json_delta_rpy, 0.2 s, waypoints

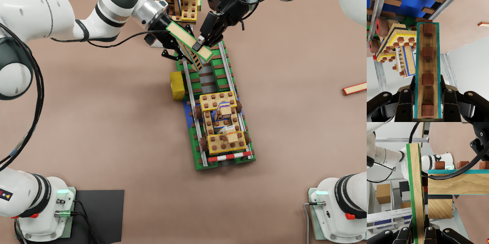R 367 -15 401, -70 66 -28, 17 -24 -96, 17. L 434 -6 255, -53 -73 -43, 70 -66 28, 32. Camera -93 19 1035, 35 1 -94, 0 -100 -1

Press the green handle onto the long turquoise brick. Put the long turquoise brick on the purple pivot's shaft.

{"right": {"position": {"x": -2.0, "y": 0.3, "z": 4.0}, "rotation": {"roll": 0.4, "pitch": 0.1, "yaw": 0.4}, "grip": 0.00}, "left": {"position": {"x": 1.0, "y": -0.8, "z": -3.0}, "rotation": {"roll": 0.1, "pitch": 0.0, "yaw": 0.1}, "grip": 0.00}}
